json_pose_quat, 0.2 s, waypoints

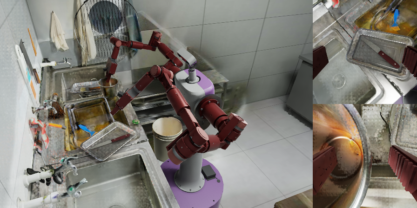R 491 -591 94, 41 11 -91, 0 -99 -12, 60. L 535 103 286, 57 -31 -76, -63 -76 -16, 89. Base. Camera 679 1071 970, -28 -78 -56, -94 34 0
{"right": {"position": [0.491, -0.591, 0.094], "rotation": [0.058, -0.976, 0.014, -0.210], "gripper": 0.060}, "left": {"position": [0.535, 0.103, 0.286], "rotation": [0.041, 0.873, -0.343, 0.345], "gripper": 0.089}, "base": [0.000, 0.000, 0.000]}

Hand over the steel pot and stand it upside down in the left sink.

{"right": {"position": [0.492, -0.591, 0.087], "rotation": [0.058, -0.976, 0.014, -0.211], "gripper": 0.020}, "left": {"rotation": [0.042, 0.873, -0.343, 0.345]}}
